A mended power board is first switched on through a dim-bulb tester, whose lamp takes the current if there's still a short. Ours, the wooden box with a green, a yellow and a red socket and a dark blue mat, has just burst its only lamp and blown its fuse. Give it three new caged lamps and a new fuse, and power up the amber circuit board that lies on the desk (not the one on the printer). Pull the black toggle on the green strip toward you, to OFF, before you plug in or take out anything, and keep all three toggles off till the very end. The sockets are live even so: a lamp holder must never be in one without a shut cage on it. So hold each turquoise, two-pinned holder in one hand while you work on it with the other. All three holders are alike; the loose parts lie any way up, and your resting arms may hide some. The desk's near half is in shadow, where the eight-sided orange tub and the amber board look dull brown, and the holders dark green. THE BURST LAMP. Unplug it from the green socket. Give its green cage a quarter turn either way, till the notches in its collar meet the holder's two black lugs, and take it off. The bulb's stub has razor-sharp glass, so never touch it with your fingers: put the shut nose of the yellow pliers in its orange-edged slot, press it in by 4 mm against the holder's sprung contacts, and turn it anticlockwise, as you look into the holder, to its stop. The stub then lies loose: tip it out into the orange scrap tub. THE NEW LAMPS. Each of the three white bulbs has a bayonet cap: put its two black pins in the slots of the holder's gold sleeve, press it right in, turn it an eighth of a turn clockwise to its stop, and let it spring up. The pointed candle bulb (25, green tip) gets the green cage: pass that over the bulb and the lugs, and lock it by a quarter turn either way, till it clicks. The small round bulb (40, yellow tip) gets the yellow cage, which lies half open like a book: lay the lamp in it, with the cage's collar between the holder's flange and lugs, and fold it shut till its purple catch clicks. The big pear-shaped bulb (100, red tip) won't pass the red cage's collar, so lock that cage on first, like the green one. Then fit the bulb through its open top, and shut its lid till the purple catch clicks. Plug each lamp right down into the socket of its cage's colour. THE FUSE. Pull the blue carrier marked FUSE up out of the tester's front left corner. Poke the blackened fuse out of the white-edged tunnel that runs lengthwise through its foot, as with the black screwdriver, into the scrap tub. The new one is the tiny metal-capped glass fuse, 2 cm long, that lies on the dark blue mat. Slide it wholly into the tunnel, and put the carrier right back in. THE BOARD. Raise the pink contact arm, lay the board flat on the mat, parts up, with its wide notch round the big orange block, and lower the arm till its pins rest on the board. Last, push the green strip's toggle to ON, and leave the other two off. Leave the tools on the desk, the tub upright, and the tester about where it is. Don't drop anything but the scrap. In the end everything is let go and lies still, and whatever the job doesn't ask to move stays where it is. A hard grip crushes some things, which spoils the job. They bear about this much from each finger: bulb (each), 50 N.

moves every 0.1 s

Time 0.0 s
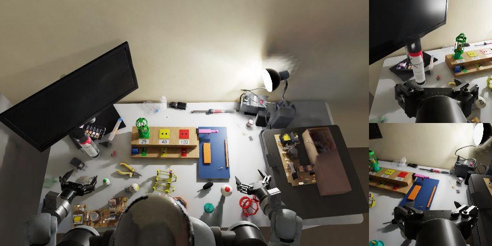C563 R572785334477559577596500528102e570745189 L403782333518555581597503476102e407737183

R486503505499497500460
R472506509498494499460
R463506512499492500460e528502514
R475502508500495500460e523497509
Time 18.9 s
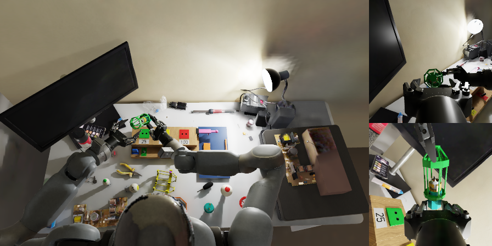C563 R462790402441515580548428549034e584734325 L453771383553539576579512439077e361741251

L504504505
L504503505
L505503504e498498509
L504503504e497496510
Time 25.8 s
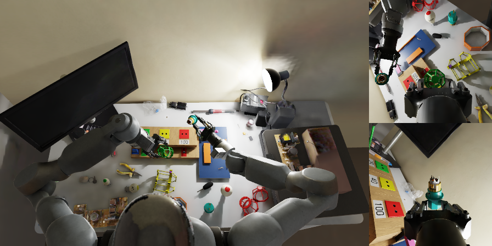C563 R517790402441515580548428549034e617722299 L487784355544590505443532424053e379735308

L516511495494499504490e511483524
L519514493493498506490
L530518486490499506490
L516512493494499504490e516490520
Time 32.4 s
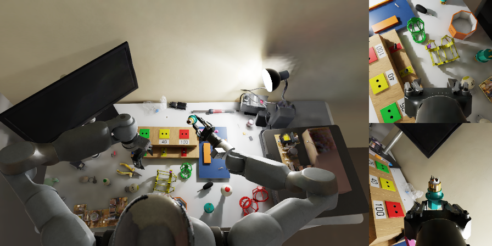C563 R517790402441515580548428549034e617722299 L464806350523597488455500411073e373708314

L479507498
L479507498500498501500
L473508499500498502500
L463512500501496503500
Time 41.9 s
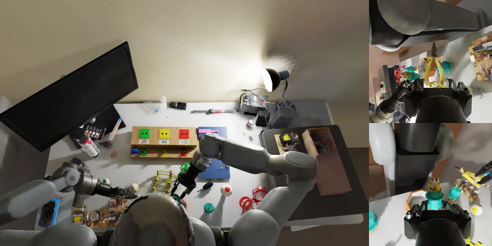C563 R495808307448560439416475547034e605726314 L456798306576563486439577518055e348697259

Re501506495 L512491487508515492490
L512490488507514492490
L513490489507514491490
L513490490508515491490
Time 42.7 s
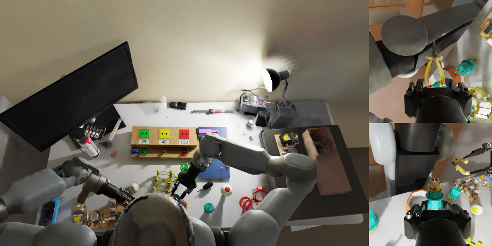C563 R495808307448560439416475548034e605727313 L465790296579549464475580555055e350703269

L513488493508514491490e503513513
L514488494508514491490
L513488494508515491490
L514487495509515491490
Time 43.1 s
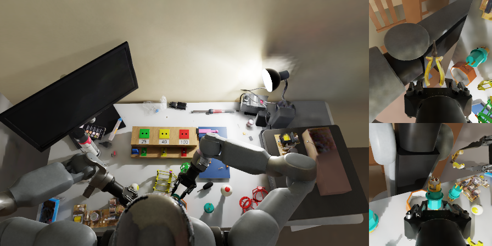C563 R495808307448560439416475548034e605727313 L469786292577544453496576565055e351707275

L513487496509515491490
L514486497509515491490
L514486498508515492490
Re501504497 L514486498508515491490
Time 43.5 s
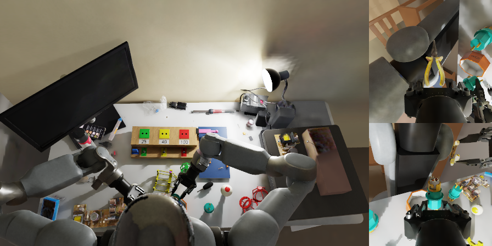C563 R495808308448560439416475548034e605727313 L475781290570540441523566572055e355711285

Re501505497 L514486498509515491490
L514486498509515491490
L515484499509515491490
L514485500509515491490
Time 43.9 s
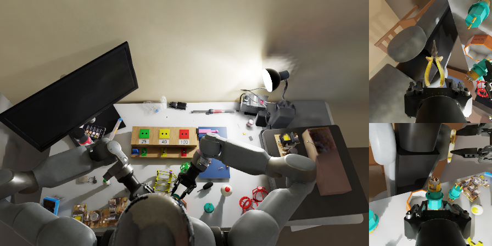C563 R495808307448560439416475548034e605728312 L480775288561540431546553571055e360715295

L514485500509515491490
L515485501508515491490
L515485501508515491490
L515485502509515492490
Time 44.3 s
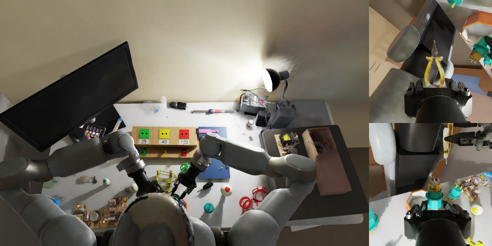C563 R495808308448560439416475548034e605728312 L486770287550541423567538564055e368716306

L514484502509515492490e522492531
L515483502509515491490e523488531
L514485502508515491490
L514485501508515491490
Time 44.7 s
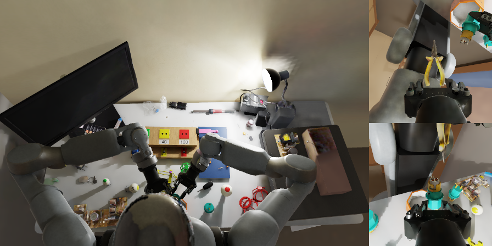C563 R495808308448560439416475548034e605728312 L491764287538544419584522550055e378714318

L515485502509515491490
L515484502509515491490e528478528
L515484502508515491490e530472528
L514488504509514492490
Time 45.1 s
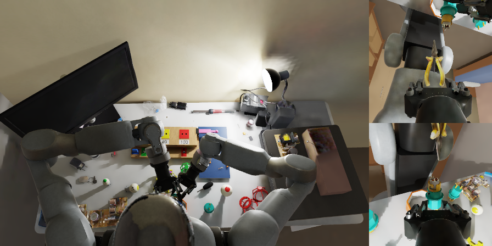C563 R495808308448560439416475548034e605728312 L497758287526550417594505532055e389707328

L514491503508515492490
L509499505505509495490e521481514
L504506507502502498490e510479508
L499511507
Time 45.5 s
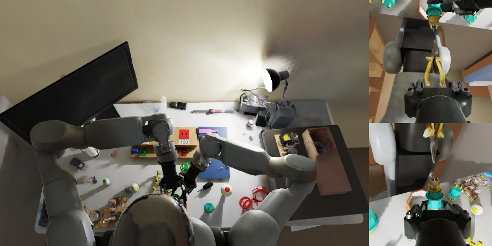C563 R495808308448560439416475548034e605728312 L499759289520553418597498522055e397701333

L500508504
L501506503e506485504
L501506502e507480505
L500505503
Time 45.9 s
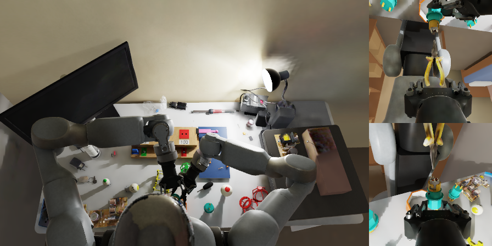C563 R495808308448560439416475548034e605728312 L499762290520553418597498522055e398697334

L501505503
L501504503e507487503
L501502501e506486503
hold
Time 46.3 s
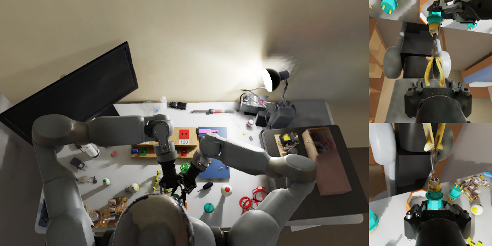C563 R495808308448560439416475548034e605728312 L499763291520553418597498522055e400694335

L502499501
L502499500
L502499500
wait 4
L497505502502501499490
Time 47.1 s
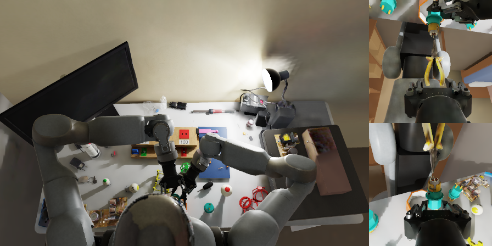C563 R495808308448560439416475548034e605728312 L499764291520554418597497522055e400694335

L495509504503501498490
L495507503
L497507502e504488501
L498508502e507487503
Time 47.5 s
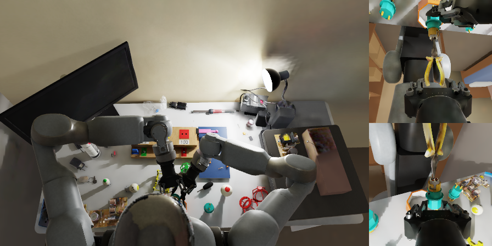C563 R495808308448560439416475548034e605728312 L498766292521555419598495521055e400692335

L498508504
L500505503
L500505502
L499506502
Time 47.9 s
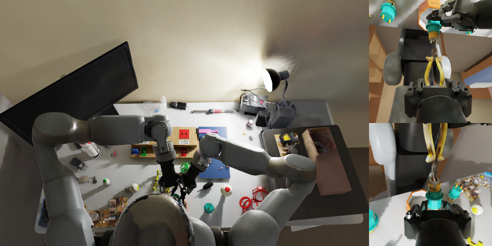C563 R495808308448560439416475548034e605728312 L498768293521555419598495522055e401691335

L499507503e505496502
L499507503e506495502
L499504502
hold
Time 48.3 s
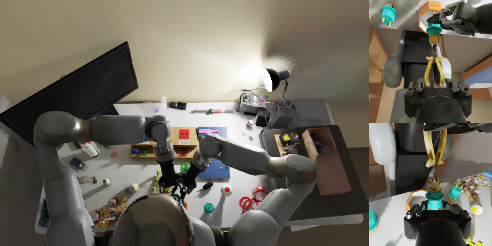C563 R495808308448560439416475548034e605728312 L498770294521555419598495522055e403690336

hold
hold
L500503502
L500506503
L500508504
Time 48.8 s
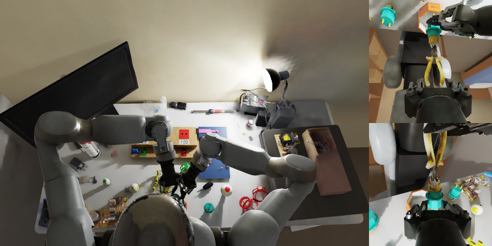C563 R495808308448560439416475548034e605728312 L498771294521555419598495522055e403690336

L499509504
L499509504
L499509504
R498499499 L498507504
